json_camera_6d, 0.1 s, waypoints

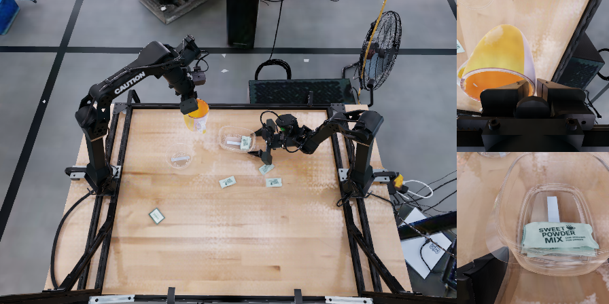R 96 -34 1109, -85 7 52, 17 -90 40, 76. L -117 -180 964, 33 36 87, -21 -87 44, 7. Camera 1020, 0 -41 -91
{"right": {"position": [0.096, -0.034, 1.109], "rotation": [-0.495, -0.431, -0.755, 0.170, -0.900, 0.402], "gripper": 0.076}, "left": {"position": [-0.117, -0.180, 0.964], "rotation": [-0.921, 0.327, 0.210, -0.209, -0.873, 0.442], "gripper": 0.007}}

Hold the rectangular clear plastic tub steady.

{"right": {"position": [0.096, -0.034, 1.110], "rotation": [-0.500, -0.426, -0.754, 0.166, -0.902, 0.399], "gripper": 0.062}, "left": {"position": [-0.111, -0.176, 0.967], "rotation": [-0.907, 0.388, 0.164, -0.286, -0.853, 0.436], "gripper": 0.000}}
